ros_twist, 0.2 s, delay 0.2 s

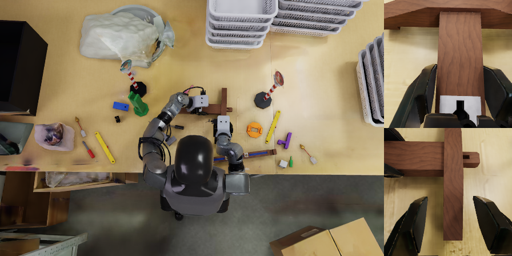R 266 -96 63, 73 0 -68, 5 -100 6, 49. L 332 -21 38, 3 -74 -67, -100 -5 1, 44. Camera -48 9 1340, 21 2 -98, 10 -100 0

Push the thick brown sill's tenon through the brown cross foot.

right_twist: {linear: {x: 0.001, y: 0.001, z: 0.002}, angular: {x: 0.00, y: 0.00, z: 0.00}}
right_gripper: {position: 0.050}
left_twist: {linear: {x: -0.005, y: -0.009, z: -0.028}, angular: {x: -0.02, y: 0.00, z: -0.02}}
left_gripper: {position: 0.000}
